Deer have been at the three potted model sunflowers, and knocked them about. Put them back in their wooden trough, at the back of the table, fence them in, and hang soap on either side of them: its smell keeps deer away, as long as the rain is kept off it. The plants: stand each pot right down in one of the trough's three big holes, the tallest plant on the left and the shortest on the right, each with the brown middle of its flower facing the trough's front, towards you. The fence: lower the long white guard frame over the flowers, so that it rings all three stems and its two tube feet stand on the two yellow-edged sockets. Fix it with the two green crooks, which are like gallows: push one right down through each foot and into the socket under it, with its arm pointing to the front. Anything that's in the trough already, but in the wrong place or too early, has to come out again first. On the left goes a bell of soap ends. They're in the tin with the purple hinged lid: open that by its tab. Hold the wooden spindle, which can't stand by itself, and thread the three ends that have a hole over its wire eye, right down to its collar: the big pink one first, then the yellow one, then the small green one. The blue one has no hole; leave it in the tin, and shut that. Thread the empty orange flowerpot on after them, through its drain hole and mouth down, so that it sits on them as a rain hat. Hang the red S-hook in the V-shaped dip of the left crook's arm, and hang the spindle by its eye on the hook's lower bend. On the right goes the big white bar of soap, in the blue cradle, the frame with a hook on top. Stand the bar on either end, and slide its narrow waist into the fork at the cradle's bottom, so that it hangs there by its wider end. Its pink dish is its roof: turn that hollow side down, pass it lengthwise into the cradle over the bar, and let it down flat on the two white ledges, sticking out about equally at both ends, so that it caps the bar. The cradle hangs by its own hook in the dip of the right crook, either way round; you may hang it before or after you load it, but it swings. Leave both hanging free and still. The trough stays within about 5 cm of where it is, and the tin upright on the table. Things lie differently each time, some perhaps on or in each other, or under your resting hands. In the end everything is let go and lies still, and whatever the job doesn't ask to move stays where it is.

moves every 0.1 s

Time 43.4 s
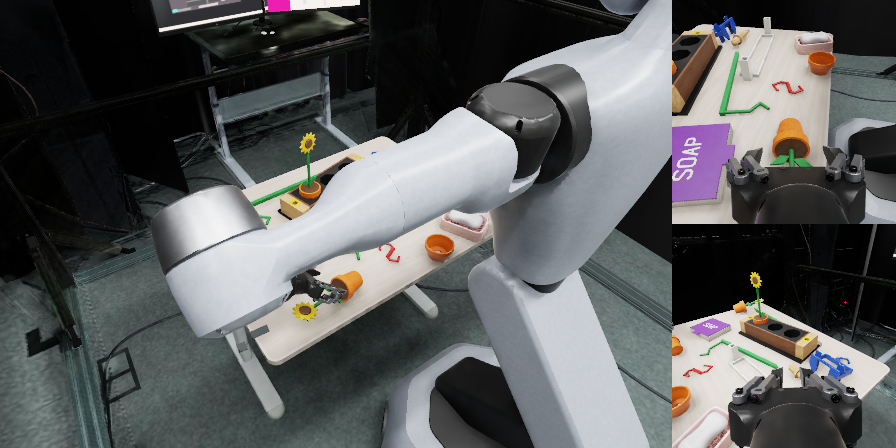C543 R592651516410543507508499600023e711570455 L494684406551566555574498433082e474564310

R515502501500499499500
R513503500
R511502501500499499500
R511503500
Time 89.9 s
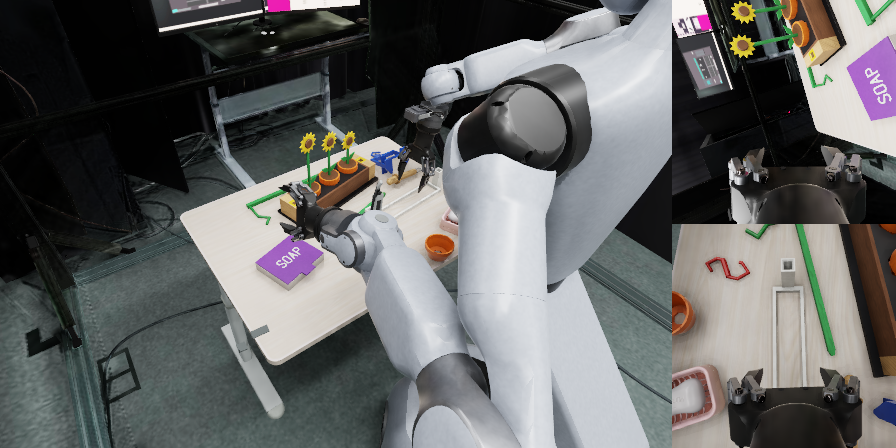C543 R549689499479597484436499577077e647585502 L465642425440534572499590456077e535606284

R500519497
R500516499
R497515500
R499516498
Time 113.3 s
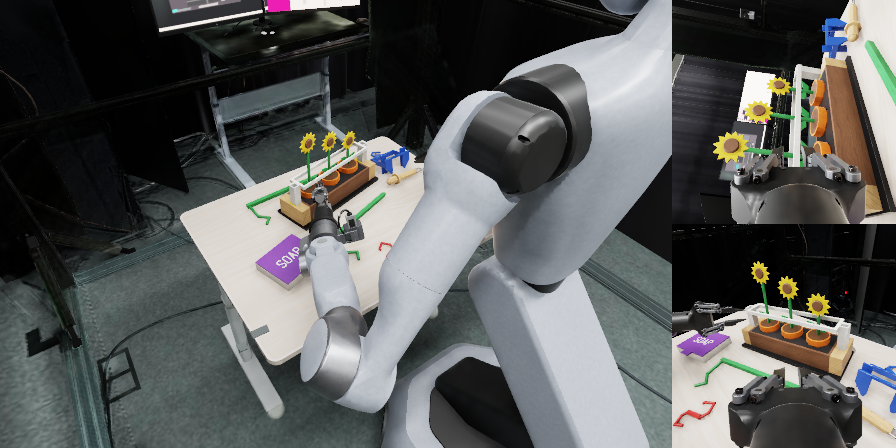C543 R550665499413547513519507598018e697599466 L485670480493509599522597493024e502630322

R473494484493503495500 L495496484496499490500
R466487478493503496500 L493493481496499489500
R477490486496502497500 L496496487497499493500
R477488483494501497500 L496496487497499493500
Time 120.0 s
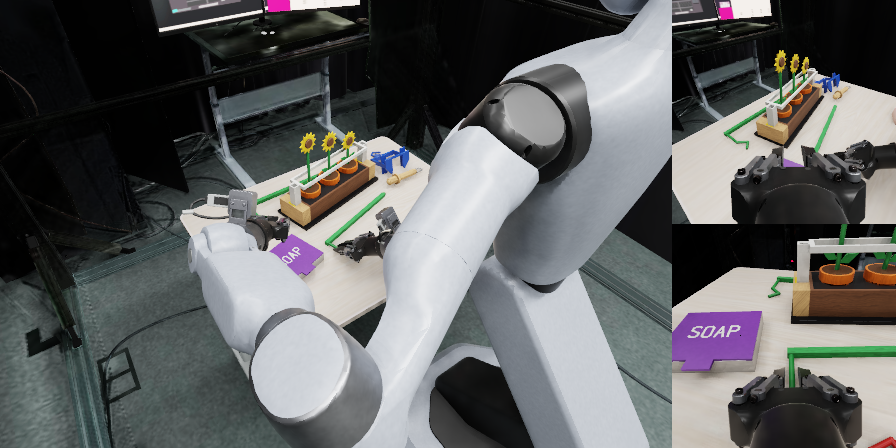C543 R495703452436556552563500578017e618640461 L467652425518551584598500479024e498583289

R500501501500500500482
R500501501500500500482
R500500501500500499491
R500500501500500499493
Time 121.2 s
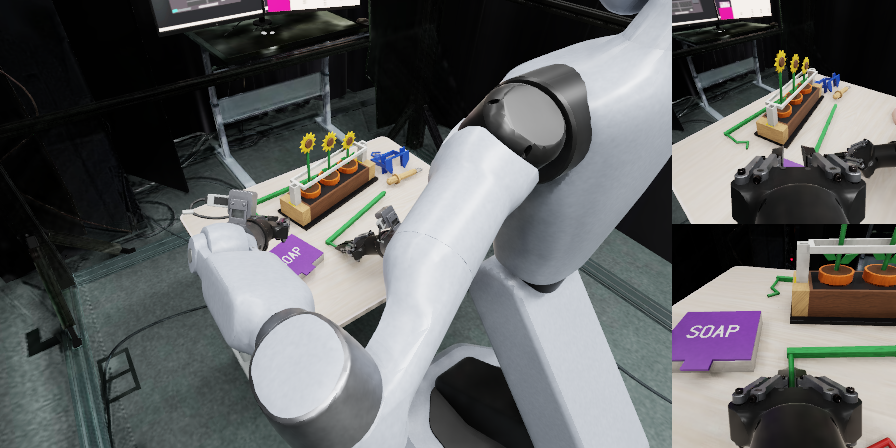C543 R495701452436557552563499578008e618639462 L467652425518551584598500479024e498583289

R498473500
R498469500
R498471499e506503497
R498473499e507505494
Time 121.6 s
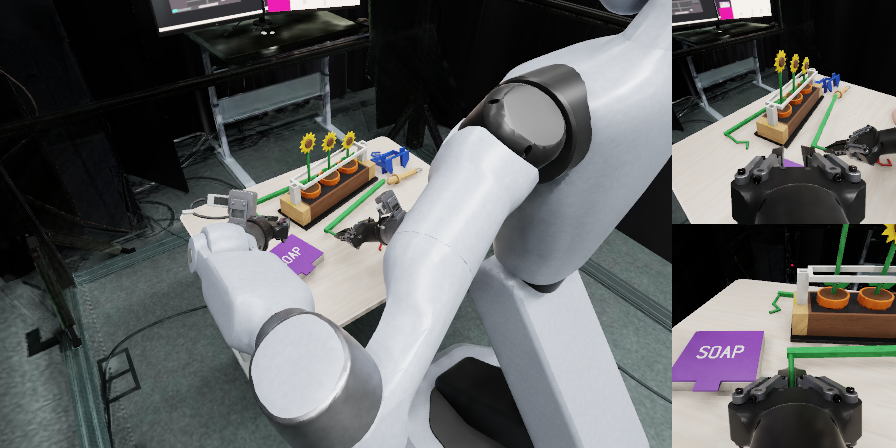C543 R494691452436557552563499578008e619639463 L467652425518551584598500479024e498583289

R500486498
R499494500
hold
hold
R501486497497500503493
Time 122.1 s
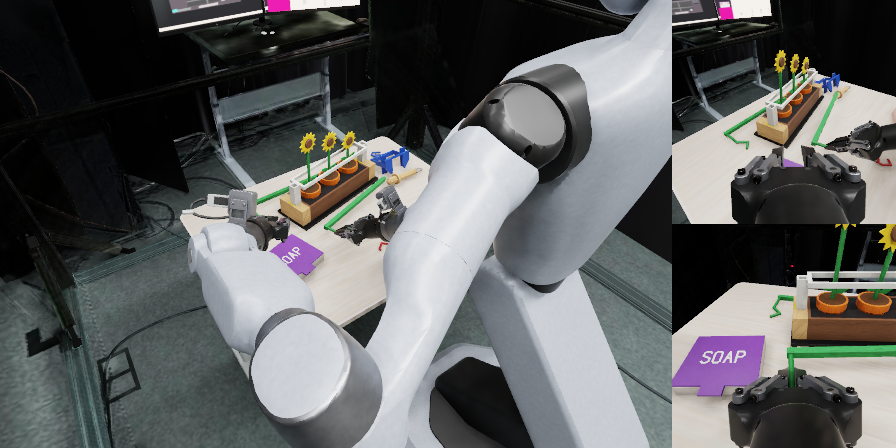C543 R495688452436557551563501578008e621639462 L467652425518551584598500479024e498583289

R502474495493500506493
R502459491488500510493
R503450489485500512493e525504498
R502443490485500513493e525505495
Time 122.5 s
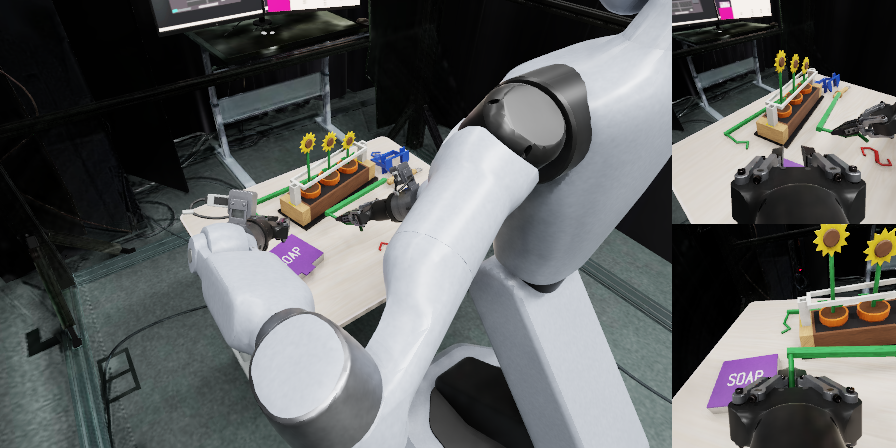C543 R496672449428556542561522576008e628639464 L467652425518551584598500479024e498583289

R502443491484500513493
R499440495484500513493
R498438498485501513493
R495437502485501513493e508503494
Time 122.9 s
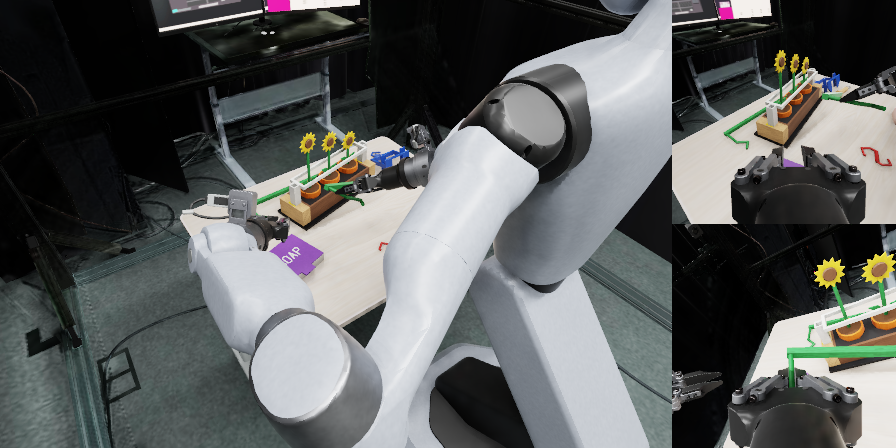C543 R495648447419550530555549567008e633639464 L467652425518551584598500479024e498583289

R494438504485500513493e505505492
R493438508486501513493
R492438508486501513493
R490439510486500513493
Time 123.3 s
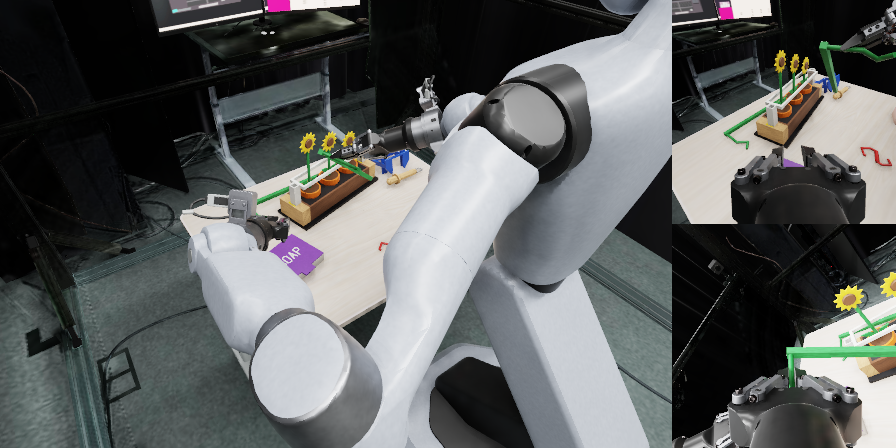C543 R492625449411541520545571554008e633640462 L467652425518551584598500479024e498583289

R489439514486500513493
R487444518486501513493
R485449519486501513493
R484461522485501512493
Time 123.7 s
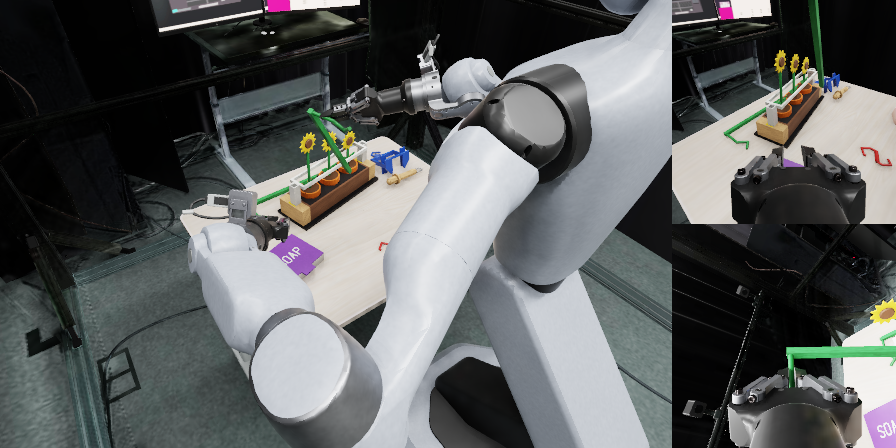C543 R487604455405528512530588537008e628640462 L467652425518551584598500479024e498583289

R483468526485502512493
R480482529485502512493e499498503
R479492529485501511493e503497505
R487501523492501505493
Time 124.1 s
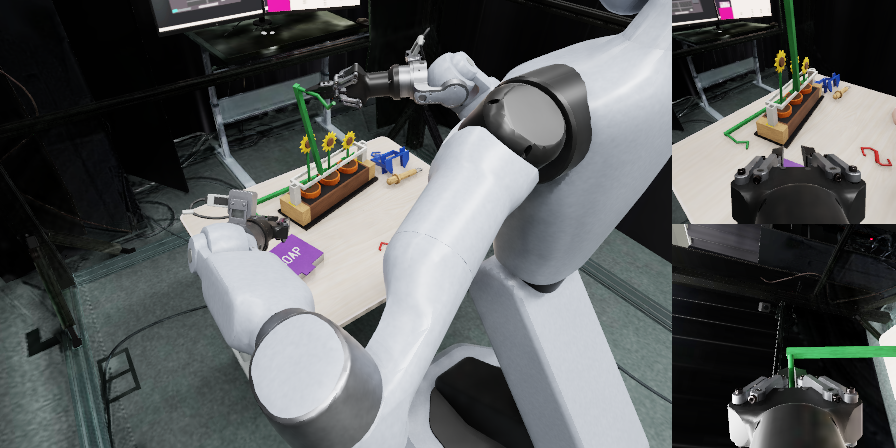C543 R479596465401514509515597518008e627640462 L467652425518551584598500479024e498583289

R489502519493501505493
R488501516492500507493
R489506518492501505493e503496507
R490505514494501504493e503493513
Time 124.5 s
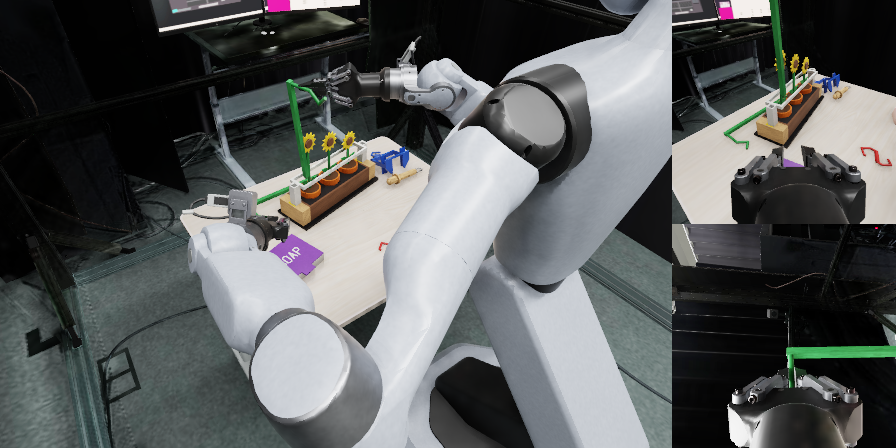C543 R475596471401507508507599508008e627640462 L467652425518551584598500479024e498583289

R493503510497500502493
R494503506497500501493
R495500507497500502493
R495499506497500503493e502494509
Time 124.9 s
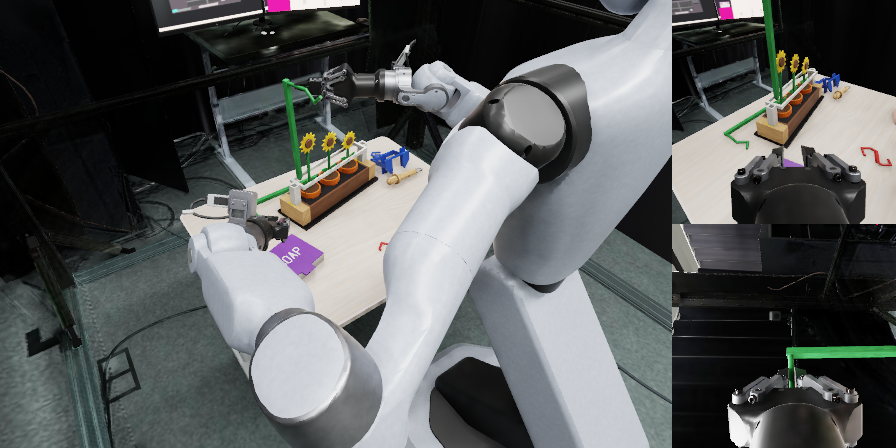C543 R473597474400503508503600503008e627639464 L467652425518551584598500479024e498583289

R496500507498500502493e503493512
R496502506499500501493
R496501505498500502493
R496501504497500502493
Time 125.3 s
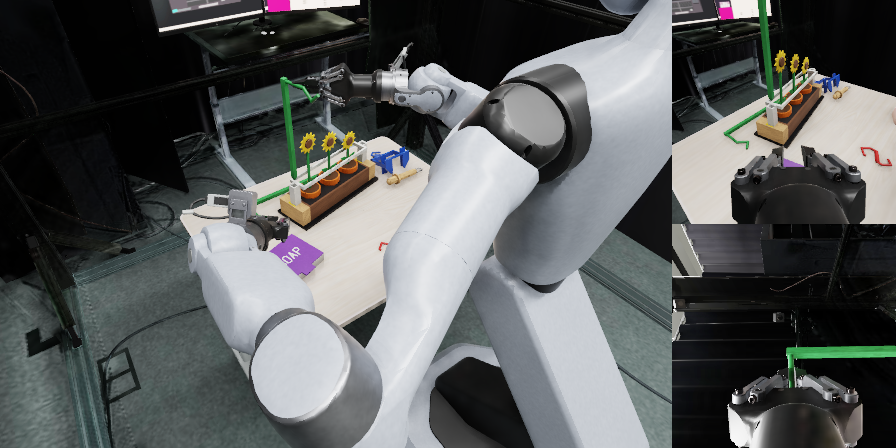C543 R471597477400501508501600501008e627638466 L467652425518551584598500479024e498583289

R498501502e501496507
Re502495508
hold
hold
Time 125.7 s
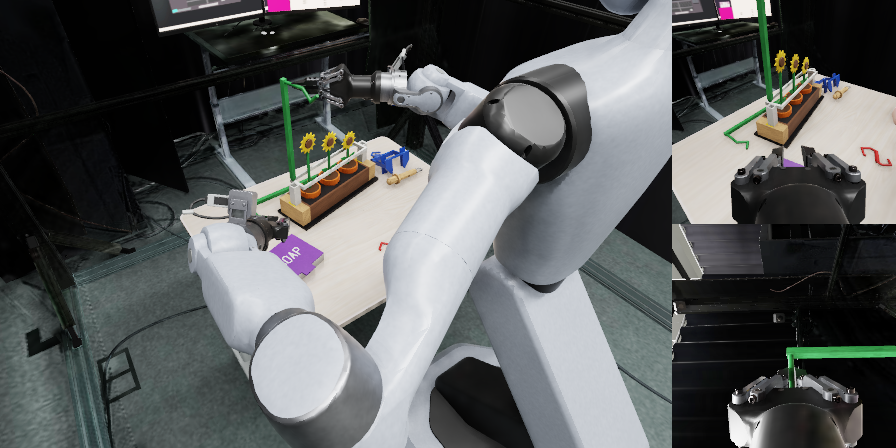C543 R471598477400500508500600499008e628637467 L467652425518551584598500479024e498583289

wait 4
R500502500
R500505501501501500493
R501508501
R501509500e505497505
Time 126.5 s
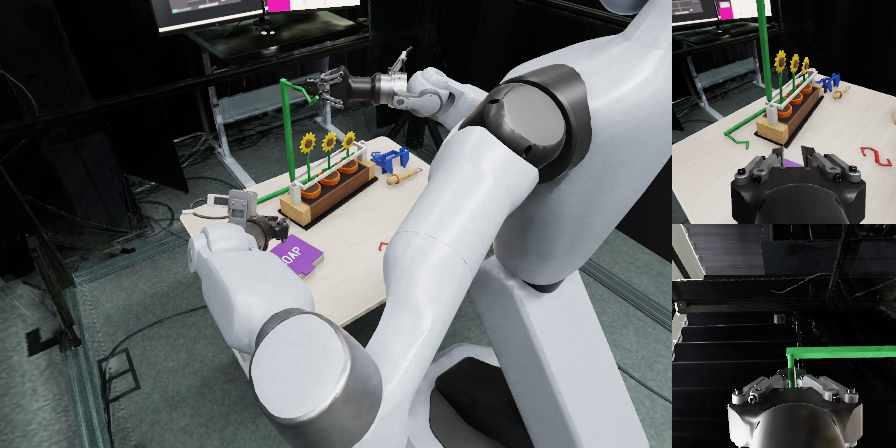C543 R471599477400500509500600500008e628637467 L467652425518551584598500479024e498583289

R501509501500501499493e505496506
R500508501
R500505500
R500506501
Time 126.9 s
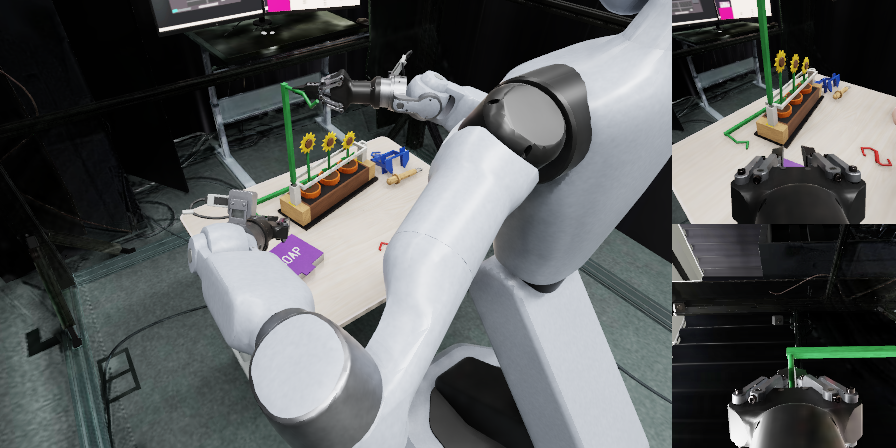C543 R471601477400500510500600500008e630636469 L467652425518551584598500479024e498583289

R501508500
R501509500
R500509500e504497505
R500509500e504496506
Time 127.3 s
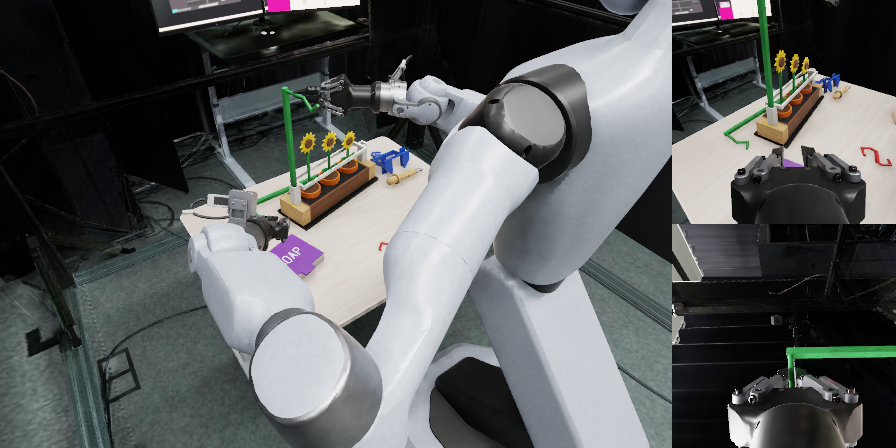C543 R471604477400500510500600500008e631636469 L467652425518551584598500479024e498583289

R500508500
R500506500
R500506501
R500508501
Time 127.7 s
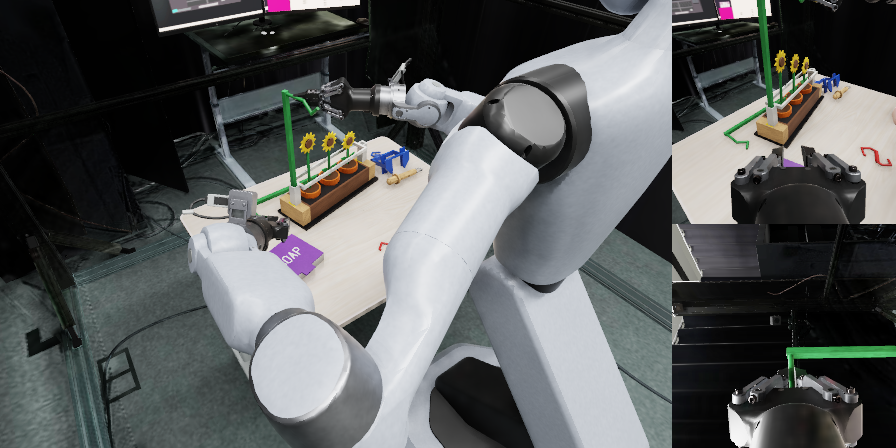C543 R471605477400500510500600500008e632636469 L467652425518551584598500479024e498583289

R500509500
R500509500
R500509500
R500509500e503498503
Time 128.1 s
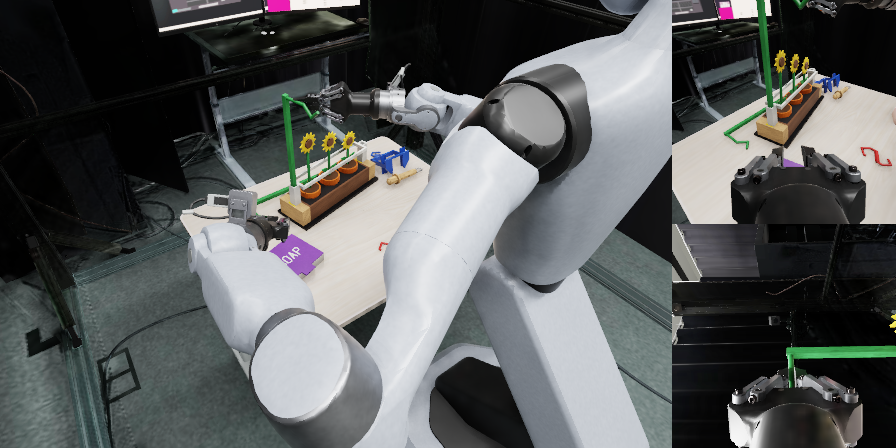C543 R471608477400500510500600500008e632636469 L467652425518551584598500479024e498583289

R500508500e503497504
R500507501
R499506501
R499508501
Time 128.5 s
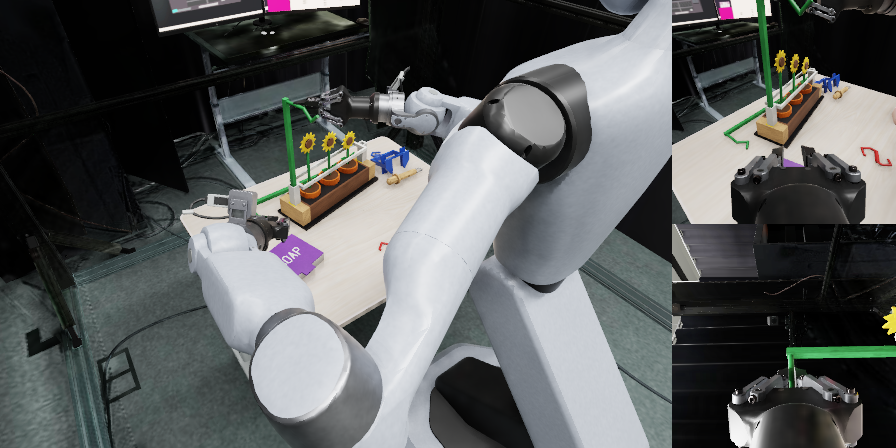C543 R471610478400500510500600500008e633635470 L467652425518551584598500479024e498583289

R500509500
R500509499
R499508499
R499507500
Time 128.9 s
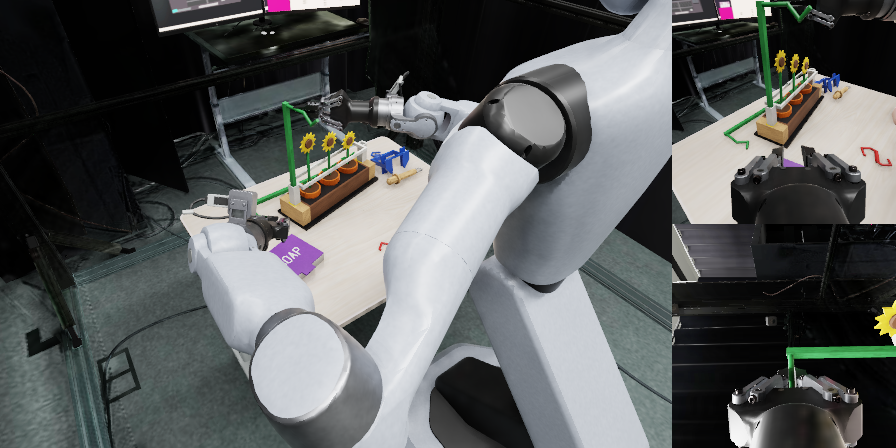C543 R471613478400500510500600500008e633636469 L467652425518551584598500479024e498583289

R500507499
R500508499
R500509499
R500508500
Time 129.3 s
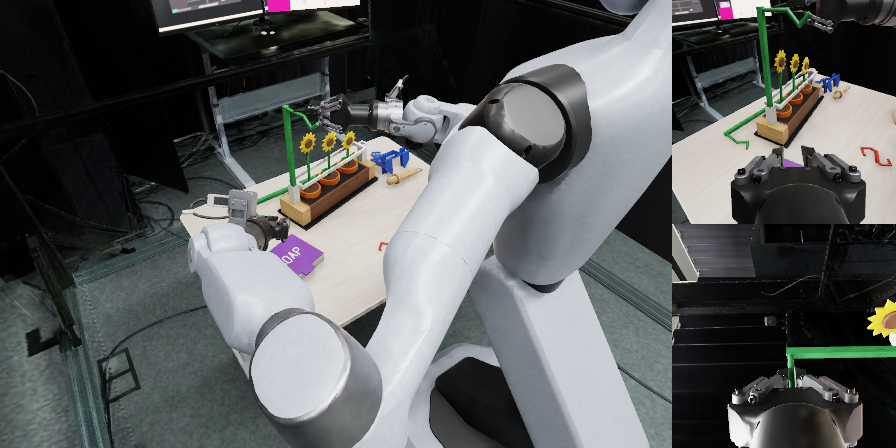C543 R471615478400500510500600500008e634636469 L467652425518551584598500479024e498583289

R500508499e501498503
R499508499e501498503
R499507500
R500506501
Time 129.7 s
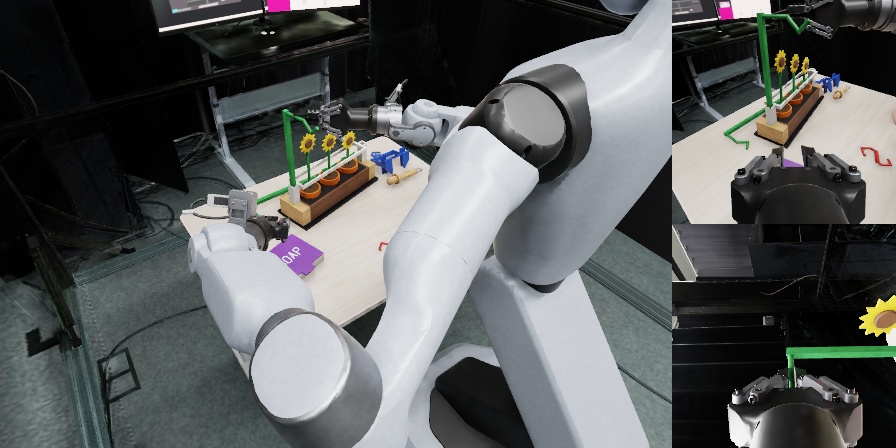C543 R470618478400500510500600500008e634636469 L467652425518551584598500479024e498583289

R500507500
R500508500
R500509499
R500508499
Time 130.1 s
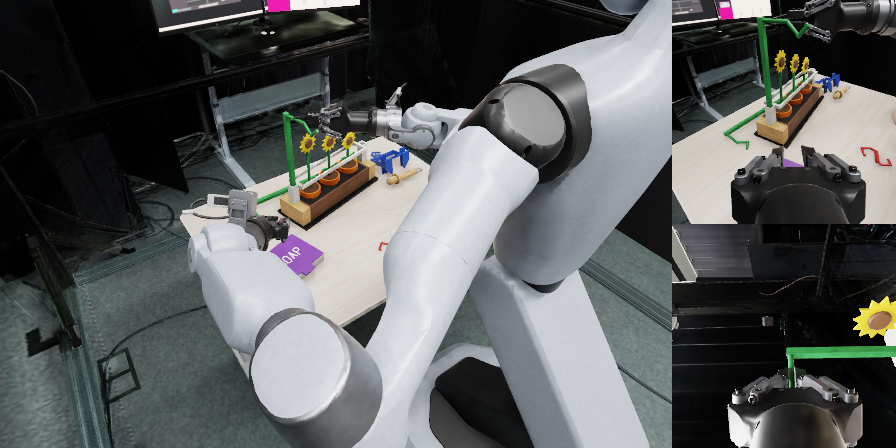C543 R470620478400500510500600500008e634636469 L467652425518551584598500479024e498583289

R500509499
R500507499
R500508500
R500508499
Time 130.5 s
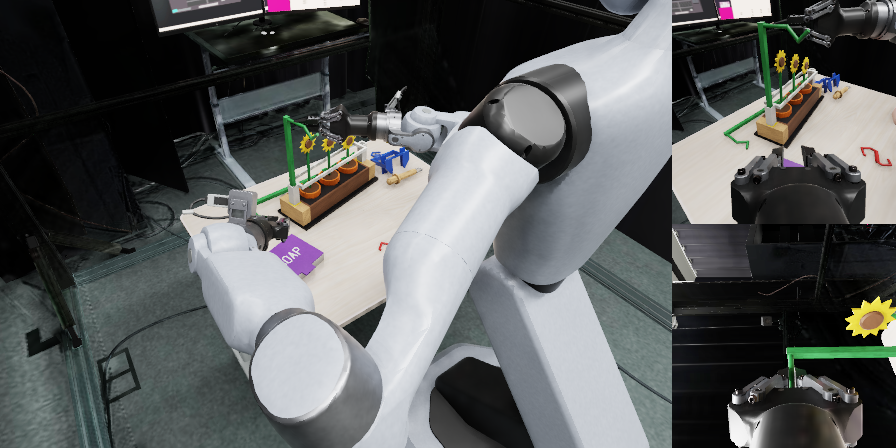C543 R470622478400500510500600500008e635636468 L467652425518551584598500479024e498583289

R500509499
R500508499
R500508499
R500508499
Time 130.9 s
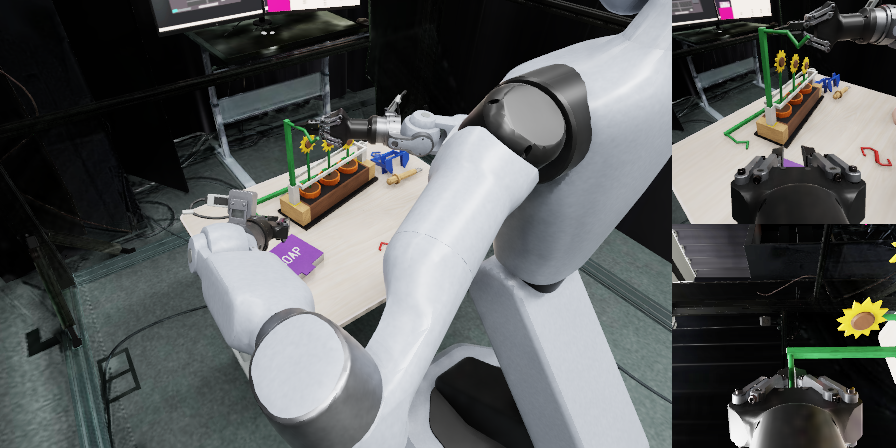C543 R470625478400500510500600500008e635637468 L467652425518551584598500479024e498583289

R500507499
R500507499
R500508499
R500509499
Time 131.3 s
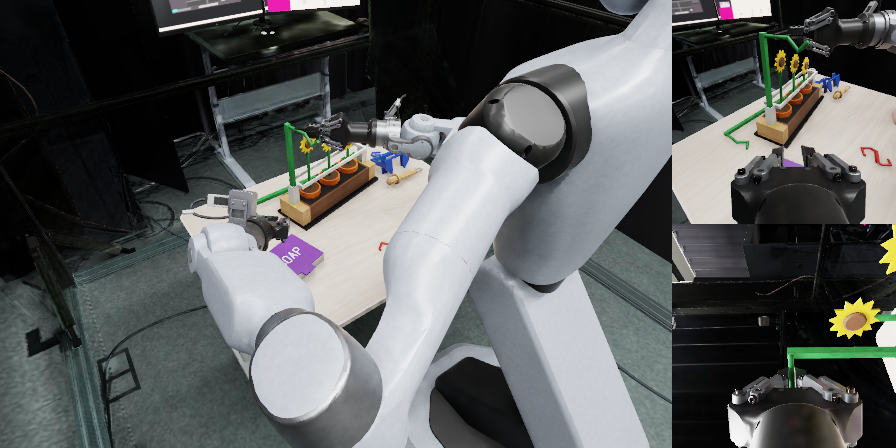C543 R470627478400500510500600500008e635637467 L467652425518551584598500479024e498583289

R500508499
R500508499
R500508498
R500507498e500498503
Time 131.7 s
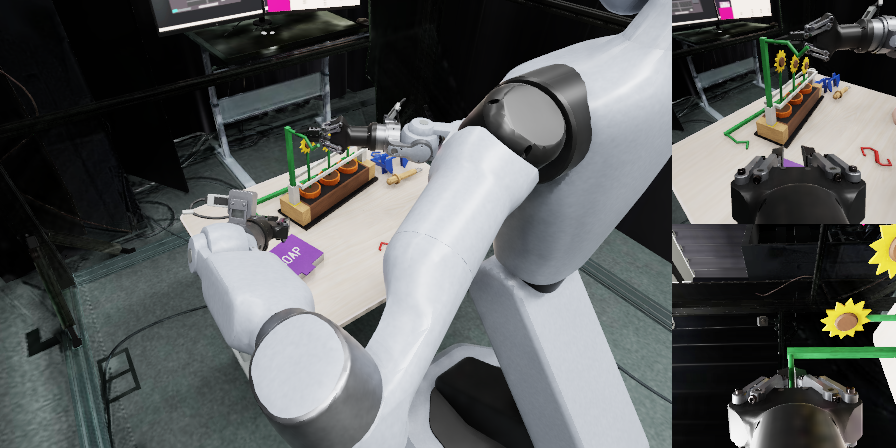C543 R471630478400500510500600500008e635637467 L467652425518551584598500479024e498583289

R500505499e500498503
R500502500
hold
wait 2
R500501500500501500516 L495507509500496500500
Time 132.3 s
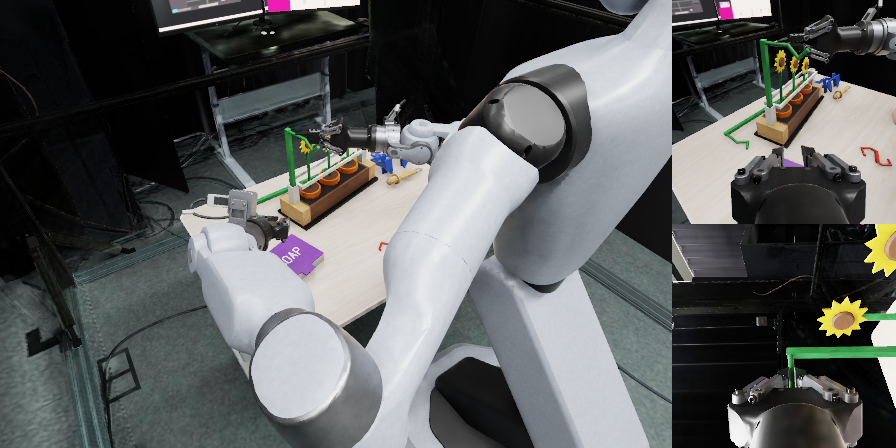C543 R470630478401500510500600500008e635637467 L466652426517551585598500480024e497583290

R500501500500501500516 L491513518500492500500
R500500499500500500513 L491517524500491500500
L491519527500491500500
L492518526500491499500
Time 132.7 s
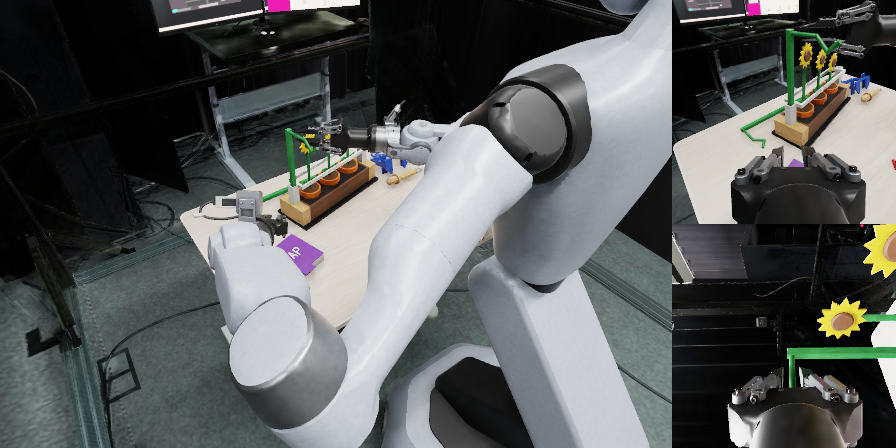C543 R470631478401500511500600500022e636637467 L461659436505550586600500495024e491585295

R507500498 L491518525500491499500
R515500497 L489519527500490500500
R518501498 L489519527500490500500
R520499498 L491519527500490500500
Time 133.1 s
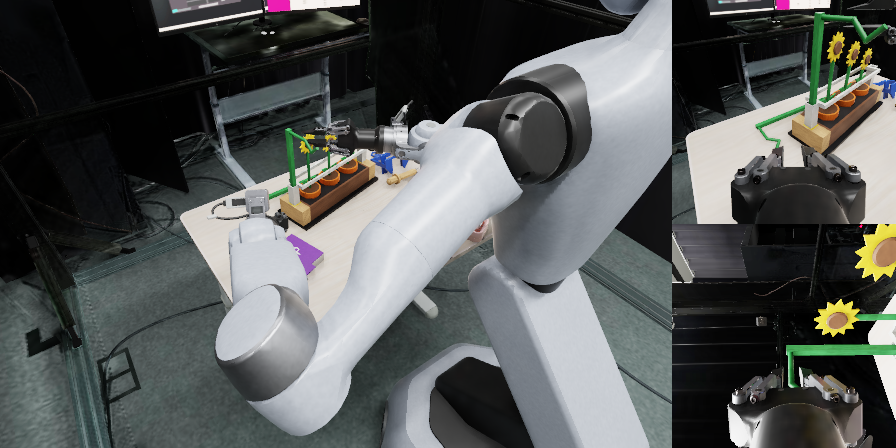C543 R476631477401501510501600500022e641637467 L456667446491551586599500510024e486592302

R522499498 L489519529501489500500
R523499498 L490517529501490500500
R513499499 L489517529501490500500
R504499500 L487517529501489500500
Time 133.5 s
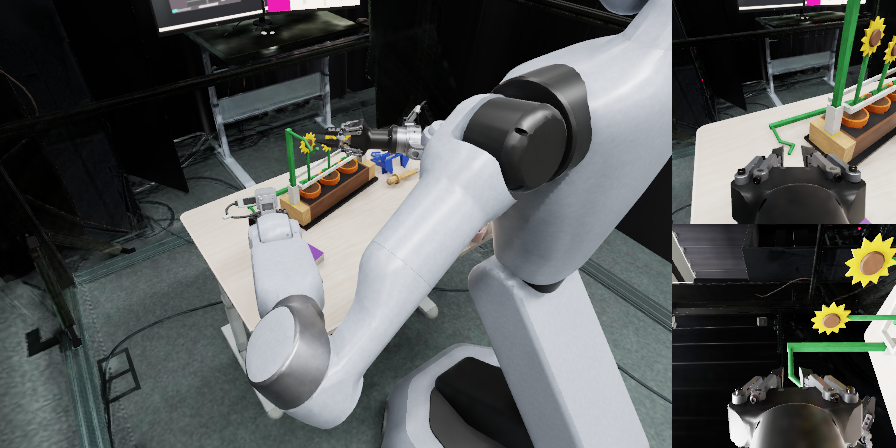C543 R483631477401501510501600500022e648636466 L451673456479550584597501524024e489608309

L488518528501489499500
L488518528501490500500
L487519528501490500500
L488519528500489500500
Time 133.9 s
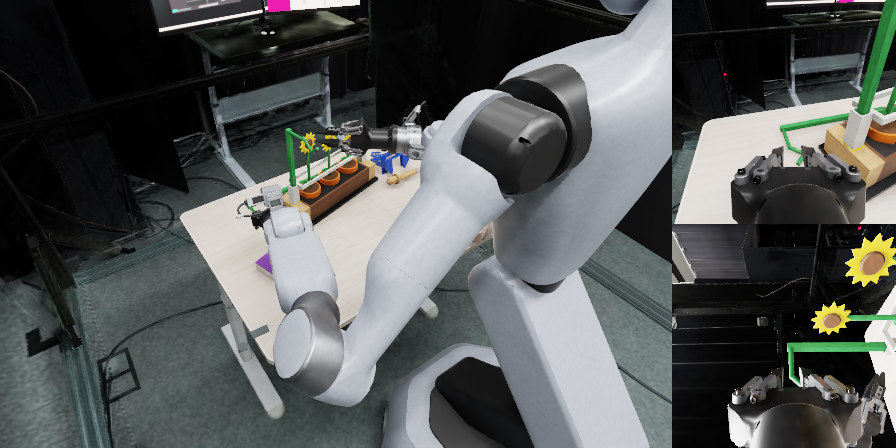C543 R483631477401501510501600500022e648636466 L445682468465549579591500541024e495625323

L489518526500490500500
L491515524501492500500
L491513519500492500500
L493510516500494500500
